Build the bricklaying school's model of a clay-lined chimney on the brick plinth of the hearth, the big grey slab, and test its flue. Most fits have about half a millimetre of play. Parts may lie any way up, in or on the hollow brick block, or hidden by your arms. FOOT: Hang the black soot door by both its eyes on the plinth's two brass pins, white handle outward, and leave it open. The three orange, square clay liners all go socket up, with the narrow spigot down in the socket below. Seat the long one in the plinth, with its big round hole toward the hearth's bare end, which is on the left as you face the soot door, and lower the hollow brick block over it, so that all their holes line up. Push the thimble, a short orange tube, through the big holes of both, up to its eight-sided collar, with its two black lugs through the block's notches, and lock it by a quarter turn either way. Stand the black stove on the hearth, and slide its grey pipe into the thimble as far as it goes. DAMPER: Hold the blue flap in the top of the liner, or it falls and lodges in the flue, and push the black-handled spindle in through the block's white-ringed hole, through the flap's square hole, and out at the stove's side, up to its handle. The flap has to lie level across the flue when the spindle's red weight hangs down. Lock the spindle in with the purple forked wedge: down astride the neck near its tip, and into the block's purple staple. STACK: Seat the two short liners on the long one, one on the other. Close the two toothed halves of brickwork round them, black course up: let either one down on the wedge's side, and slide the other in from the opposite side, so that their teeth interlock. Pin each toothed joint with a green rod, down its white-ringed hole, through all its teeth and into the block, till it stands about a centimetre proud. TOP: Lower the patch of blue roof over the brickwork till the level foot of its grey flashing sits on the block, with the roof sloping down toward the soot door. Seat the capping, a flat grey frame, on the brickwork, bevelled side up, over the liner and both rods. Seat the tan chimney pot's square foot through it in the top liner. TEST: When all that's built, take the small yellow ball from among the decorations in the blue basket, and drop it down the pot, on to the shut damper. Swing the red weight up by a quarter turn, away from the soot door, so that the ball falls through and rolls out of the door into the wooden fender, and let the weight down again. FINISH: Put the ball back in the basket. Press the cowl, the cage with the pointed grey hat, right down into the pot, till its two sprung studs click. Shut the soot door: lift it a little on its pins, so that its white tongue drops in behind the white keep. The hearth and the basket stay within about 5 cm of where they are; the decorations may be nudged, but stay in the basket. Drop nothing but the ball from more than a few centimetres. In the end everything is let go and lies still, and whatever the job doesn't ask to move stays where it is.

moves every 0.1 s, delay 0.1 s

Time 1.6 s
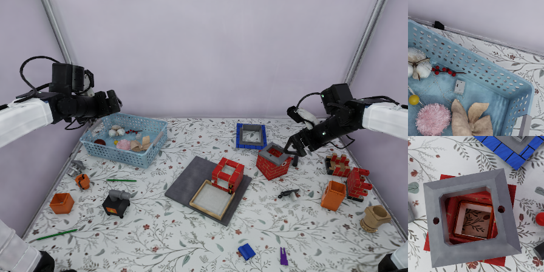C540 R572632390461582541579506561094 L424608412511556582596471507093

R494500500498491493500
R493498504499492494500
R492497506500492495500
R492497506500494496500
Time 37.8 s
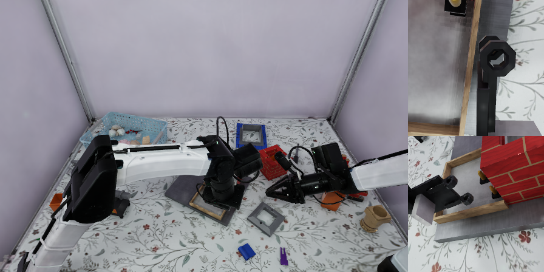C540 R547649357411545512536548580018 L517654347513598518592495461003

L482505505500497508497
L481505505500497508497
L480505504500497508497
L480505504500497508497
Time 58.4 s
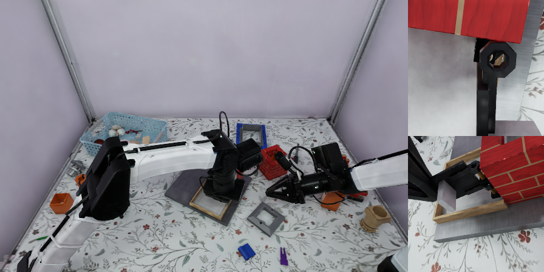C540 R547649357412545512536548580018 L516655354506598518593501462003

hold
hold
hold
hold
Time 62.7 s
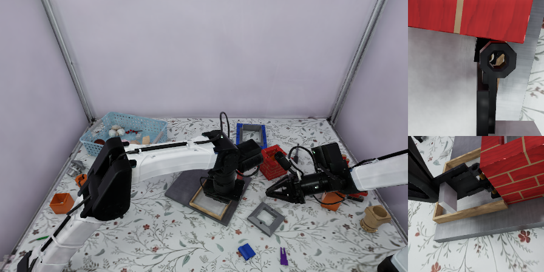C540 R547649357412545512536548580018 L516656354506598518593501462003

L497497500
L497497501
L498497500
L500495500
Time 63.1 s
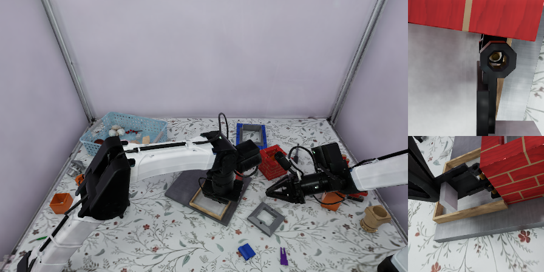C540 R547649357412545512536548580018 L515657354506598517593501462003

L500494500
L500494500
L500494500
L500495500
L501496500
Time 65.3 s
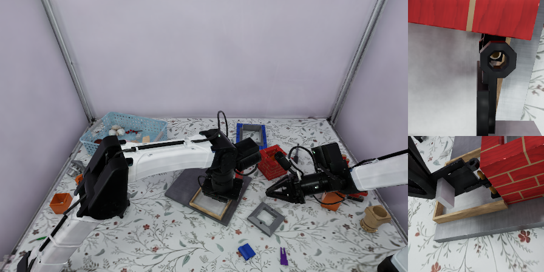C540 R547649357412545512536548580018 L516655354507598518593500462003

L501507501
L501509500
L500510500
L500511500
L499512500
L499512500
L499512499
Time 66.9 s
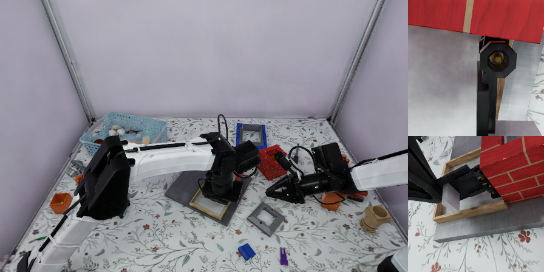C540 R547649357412545512536548580018 L515658354507598518593500462003

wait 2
L500501500
L501501501
L501503500
L501504500
L501505500
L501505500
L501505500
L501505500
L501505500
L501505500
L500505500
L500505500
L500505500
L500503500
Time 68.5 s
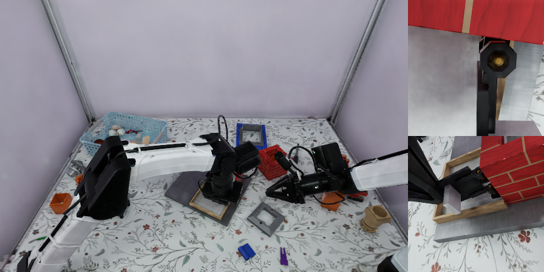C540 R547649357412545512536548580018 L516658354507598518592500462003

L500502500
hold
hold
hold
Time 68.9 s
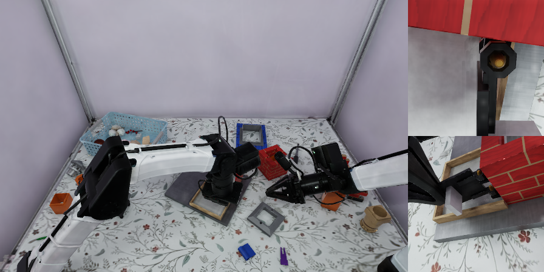C540 R547649357412545512536548580018 L516659354507598518592501462003

hold
R504504499497501497500 L500500500500500500519
R507508497494502493500 L500500500500500500519
R514507502494504487512 L500500500500500500516
R519502509496505482512 L498500499
R525493517499506479521 L493498496498500503500
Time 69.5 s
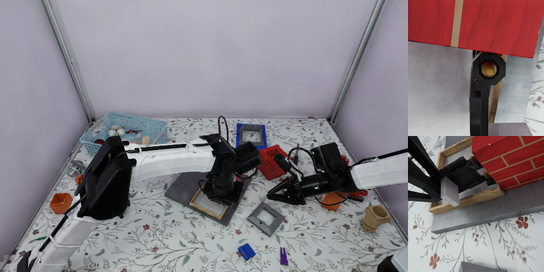C540 R549651357415551511540550577025 L517659354508598519592499462021

R529487520502506476513 L489495493497499505500
R534487517502505474521 L490486492498500505500
R538490513500504473513 L492477492499500504500
R542494507498502472521 L500465497503502498500
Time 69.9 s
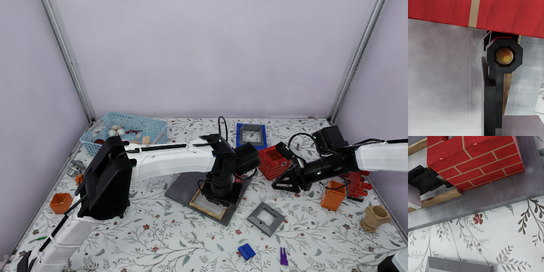C540 R555647365427566518554539575050 L515659354505598517593502462021

R545495502497501471513 L506458500506503494500
R548496496495499470520 L507454501509506490506
R549497492494498469512 L509444503513508486506
R551498489492497469514 L506438503516510483509
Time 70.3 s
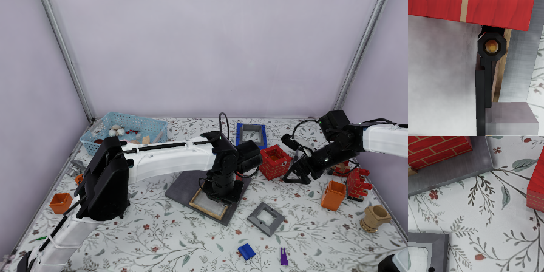C540 R566643369446581520563524573074 L515655353507598520592502460025

R552499486491496469507 L504438502518512482506
R554499483489494470505 L503442501520513482509
R554499481488493470500 L503445501521514482506
R553498482489492471500 L503446501522515481509
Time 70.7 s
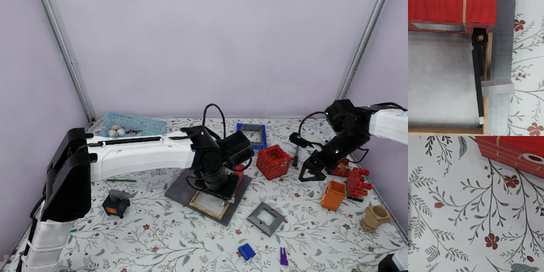C540 R579640368468593515566510574084 L513643352520593531588497452036

R551498483489492472500 L503444501523516479506
R545503487491493476500 L502442500523516478509
R539508491492494480500 L502441500524516478506
R529516491493495486500 L503441498524516477509
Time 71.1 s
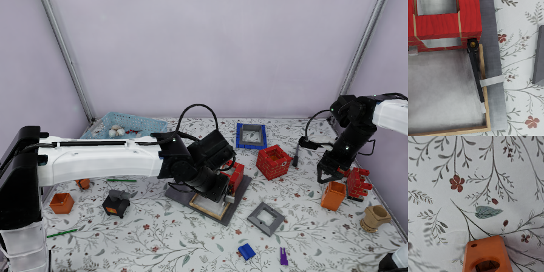C540 R592639367489599508563501577084 L510635350537583542580495440046

R521520491493496490500 L502444497524517478506
R514519488493497493500 L501446496525517478509
R510520485492498494500 L500446496525517478506
R508514489494498496500 L500446495525517477509
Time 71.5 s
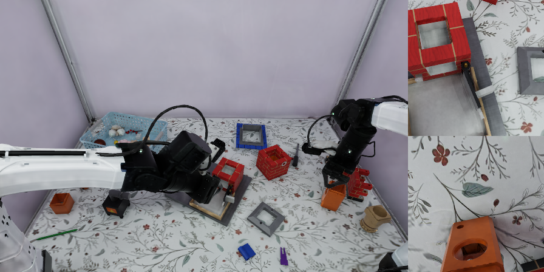C540 R597643365496600504561499579084 L506626348554568550570496429057

R506510493496499496500 L500445493524518477506
R505507495497499497500 L499445492524518476509
R505507494497499497500 L498445492524518476506
R505507494497499497500 L496447491525519476506
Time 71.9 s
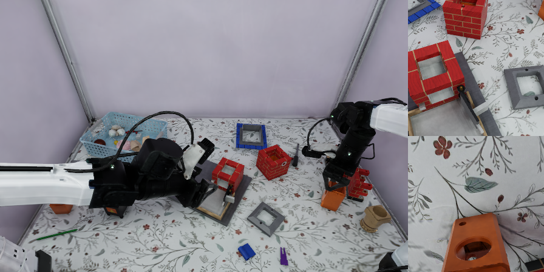C540 R597644364497600503561500579084 L503620346570549552559501419068

R505507494497499497500 L495447489525519476500
R505506495497499497500 L494447487526520476500
R503504496 L494446485526520476500
R502502498 L493445483527520475500
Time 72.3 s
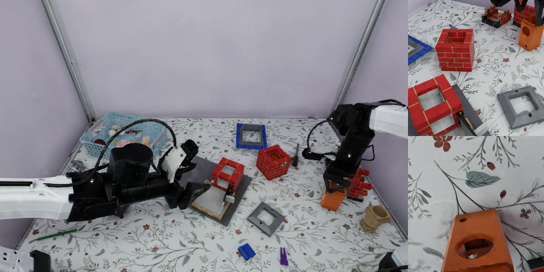C540 R598646363499600501560500580084 L499614344583529548548507413072

R501501498 L491446482527520475500
L489446480528520475500
L487446479529520475500
L485445477530520475500
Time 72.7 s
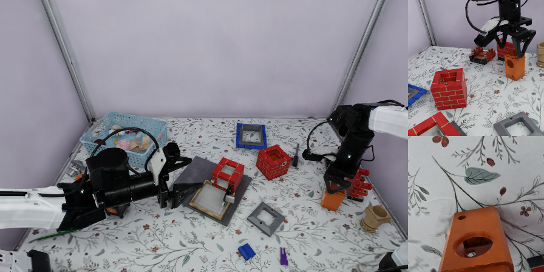C540 R598646363500600500560500580084 L496608342592507539538515409072

L484447477529519476500
L488454479524515481500
L488462480523515483500
L488470482521514486500
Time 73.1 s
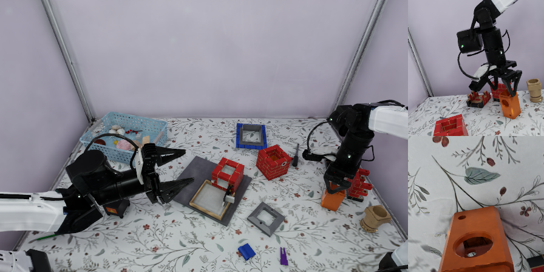C540 R598646363500600500560500580084 L492599339595484526530527408072

L488478486518511489500
L489482488515509491500
L491485489513508492500
L491489493511506494500
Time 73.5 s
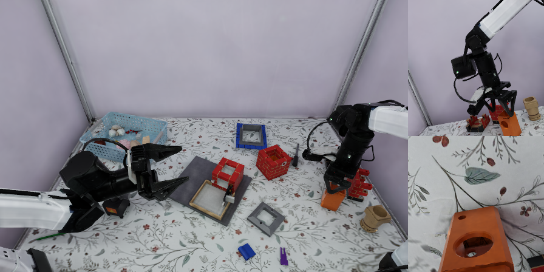C540 R598646363500600500560500580085 L490596337595474516525535410072

L493494497508504496500
L494495498506503497500
L496495498505502498500
L497496497504502498500
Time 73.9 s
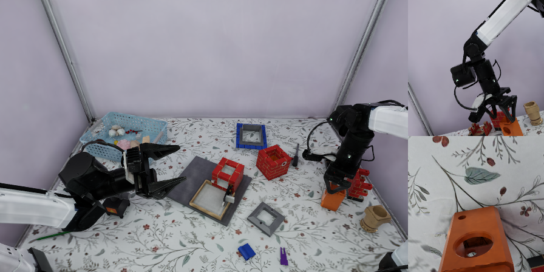C540 R598646363500600500560500580085 L488596338595471513524538411072

L497495496504502499500
L497495496504502499500
L497495497503502499500
L497495497503502499500
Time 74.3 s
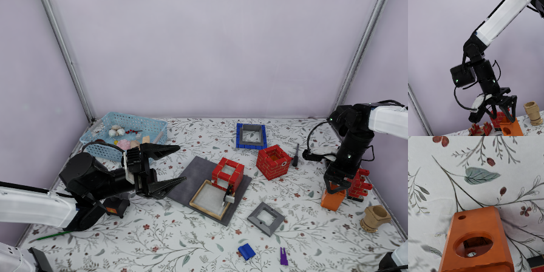C540 R598646363500600500560500580085 L488597338595471512523539411072

L497495497503501499500
L498495497503501499500
L498496498
L498496498
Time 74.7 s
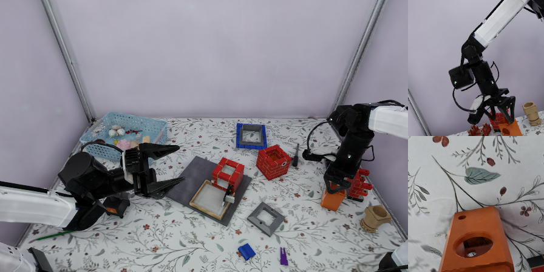C540 R598646363500600500560500580085 L488596338595470510522540411072

L499497499
L499497499
hold
hold
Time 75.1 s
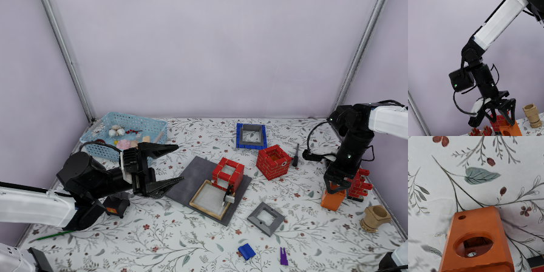C540 R598646363500600500560500580085 L488595337595469510522541412072

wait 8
R501500498499498498500 L502500503495499498500
R503500495497497496500 L503499504491499497500
R504500494496494494500 L507501507484499495500
R506501493494492491500 L510504510479500495500
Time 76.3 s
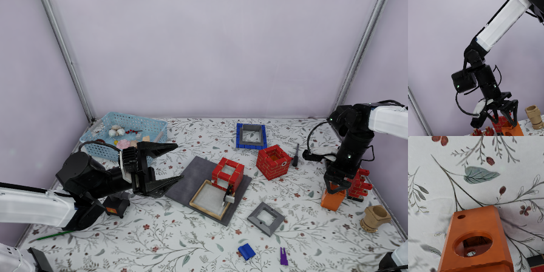C540 R599646363501600500560500580085 L487595338594468511524539411072

R504500494493489490500 L516509512474501495500
R502499496493487489500 L518511514472501495500
R501497500494488490500 L520509513471502494500
R501495503496489491500 L521505513471502493500
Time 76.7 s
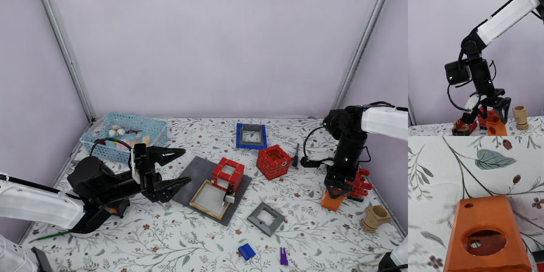C540 R599649360509599493553502585085 L492600340594472517523518404072

R500494504498492493500 L521502513471501491500
R500493503499494495500 L521501513472501491500
R500493503500496497500 L521503513471501492500
R500492504500497497500 L521503513471501492500
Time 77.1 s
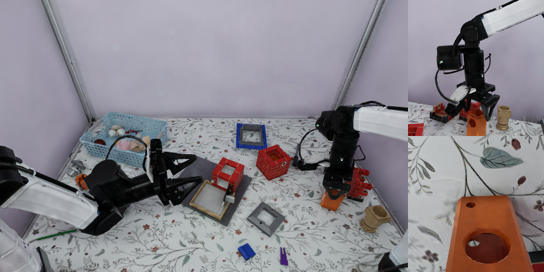C540 R599649361514599490547502588085 L498605342594475523522491403072

R500493503500497498500 L521503512471501492500
R500493503500497498500 L523506512471502493500
R500493503500498498500 L523509512471502493500
R501493503 L524510512470502494500
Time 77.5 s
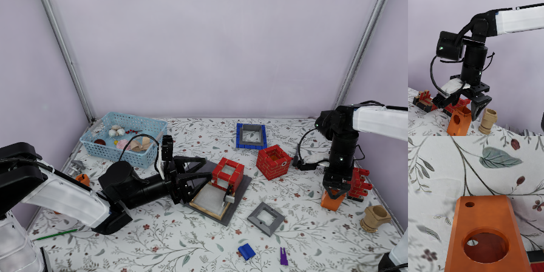C540 R599649361515598490547502588085 L504608345593477529520465408072

R500494502 L524512511470502494500
R501497500 L524511511470502495500
L524512511470502495500
L524513511469502495500
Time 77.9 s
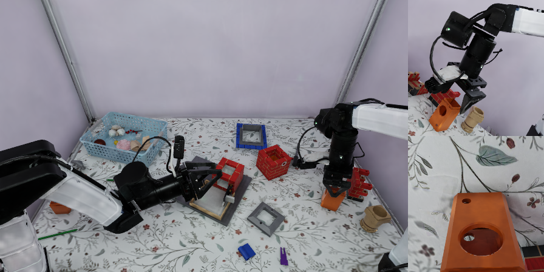C540 R599647361517598491545501589085 L510612347593482532517442420072

L525514510469502495500
L525515510469502495500
L525515509470502495500
L524514509471502496500
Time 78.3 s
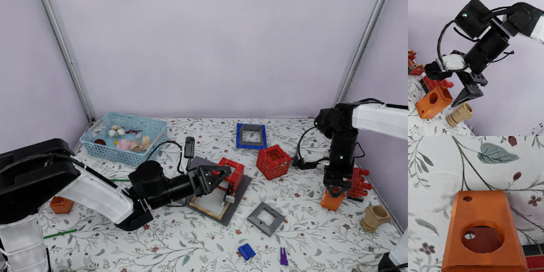C540 R599647361517598490545501589085 L516616350593488535513422439072

L518510506478501496500
L517508506480501497500
L516506505482501496500
L517506505483501496500
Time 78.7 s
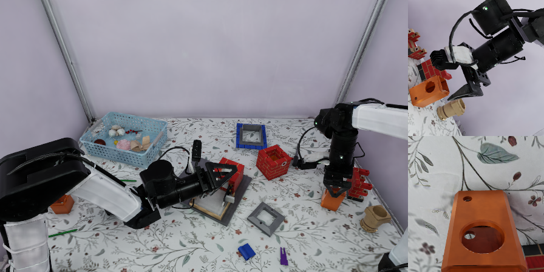C540 R599647361517598490545501589085 L520619352593494537511411456072

L515505504486501497500
L514504503489501498500
L514502503490501497500
L515501503491501497500
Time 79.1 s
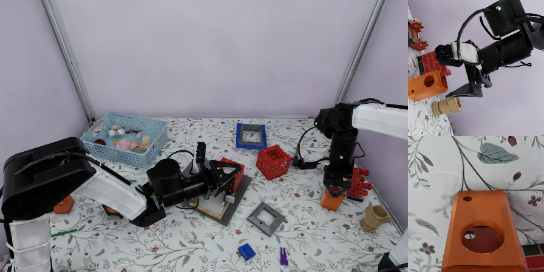C540 R599647361517598490545501589085 L523621354593497537510406467072

L513502502492501497500
L512501501494501498500
L511499502496501497500
L510497501497501497500
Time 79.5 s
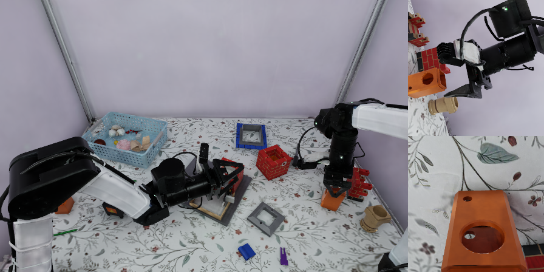C540 R599647361517598490545501589085 L525622355593498537509404473072

L509497501498501498500
L507497500
L507496500
L507496500
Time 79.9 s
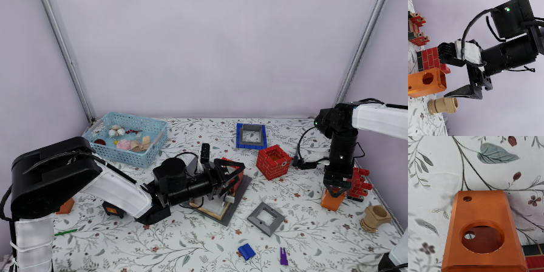C540 R599647361517598490545501589085 L525622355593499537509404474072

L507496499
L506496499
L504499498
hold
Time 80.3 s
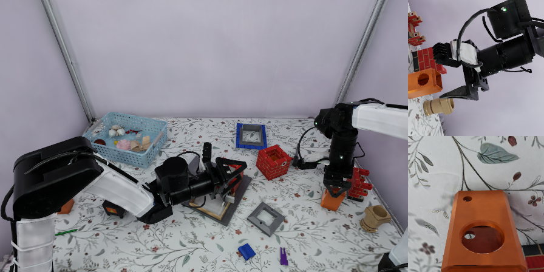C540 R599647361517598490545501589085 L527621355593498536507403475072

hold
hold
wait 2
R500504507503500501500
R499508512506499501500
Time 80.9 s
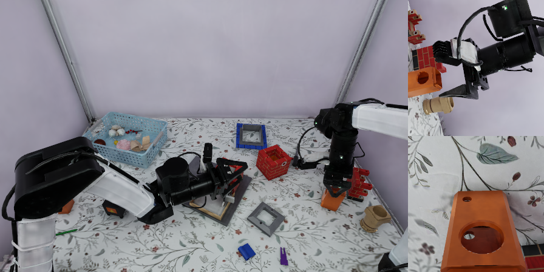C540 R599647361517598491545501589085 L527621355593498536507403475072

R501516511506499501500
R503525506504499501500
R506533499
R507534496
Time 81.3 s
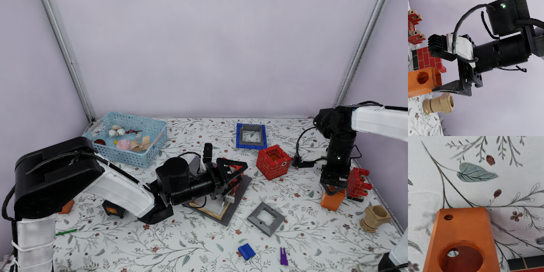C540 R599651365516599497545496589085 L527621355593498536507403475072

R506527497
R505523496499500500500
R504519495
R505519492497500500500
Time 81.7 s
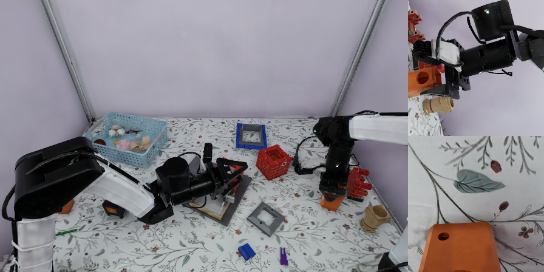C540 R600657365516599497545496589085 L527621355593498536507403475072

R505518490496500500500
R505516490496500500500
R505515488496500500500
R504514486495500499500
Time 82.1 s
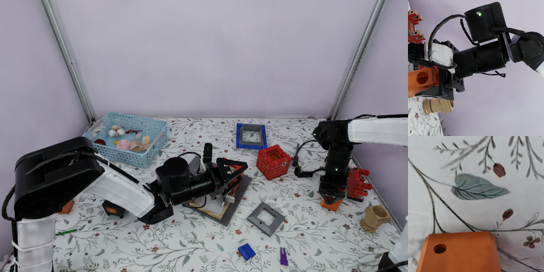C540 R601661364516599496545496589085 L527621355593498536507403475072

R505514485495500499500
R504512486495500499500
R504510488496500500500
R503508490496500500500
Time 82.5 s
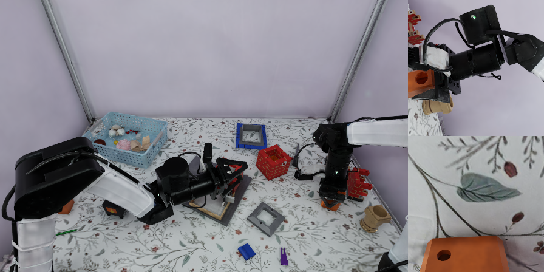C540 R601663363516599495545497589085 L527621355593497536507403475072

R503507490496500500500
R503507490496500500500
R503507490496500500500
R502506491497500500500
R501504493
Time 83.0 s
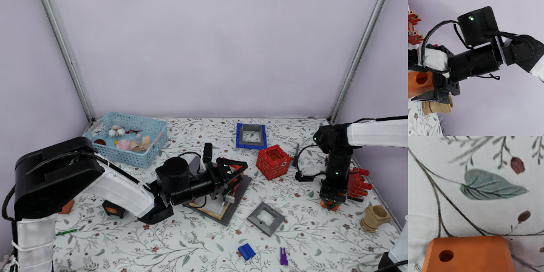C540 R602664362516598493545499589085 L527621355593497536507403475072

R500502497
hold
hold
hold
R500499500500500500460
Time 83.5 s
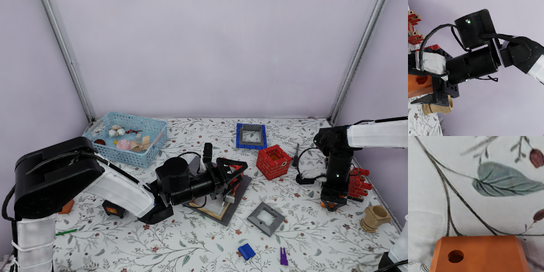C540 R602664361516598492545500589085 L527621355593497536507403475072

R500500500500500500460
R500499500500500500465
R500499500500500500487
R500499500500500500487
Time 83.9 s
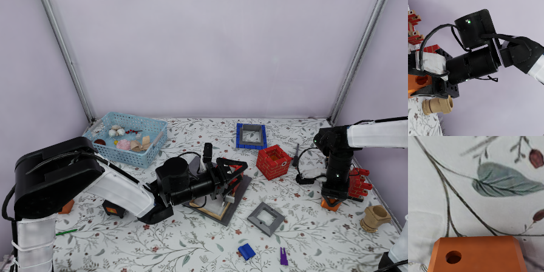C540 R602664361516598492545500589048 L527621355593497536507403475072

R500499500500500500487
R500497496498500499490
R501494492496500499490
R499488493497501500490
R497482494498502502490
R489475506504503505490
R482468519511504508490
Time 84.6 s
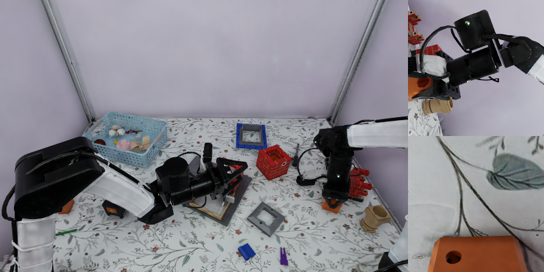C540 R602664359516598488545503589048 L527621355593497536507403475072

R475464530518505511490
R469462535522507513490
R474469528518506511490
R469470531519505513490
